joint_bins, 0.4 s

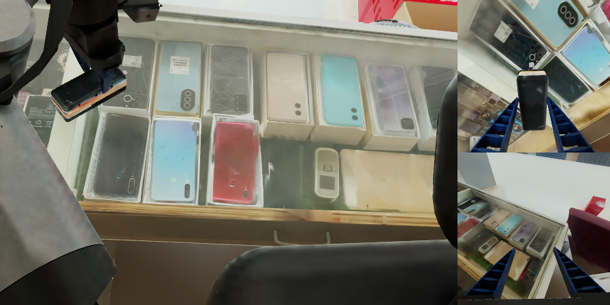R joints 21 -49 -57 -126 85 -72 61, 340 -400 183, 78 33 -53, 43 -90 7, 68. L joints -93 54 -91 -53 -71 -78 -54, 492 292 42, 0 0 -100, -80 -60 0, 48. Camera -14 188 690, 49 -14 -86, -7 -99 12

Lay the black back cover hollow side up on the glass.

130 141 136 120 123 140 102 170 121 128 112 128 140 134 130 99
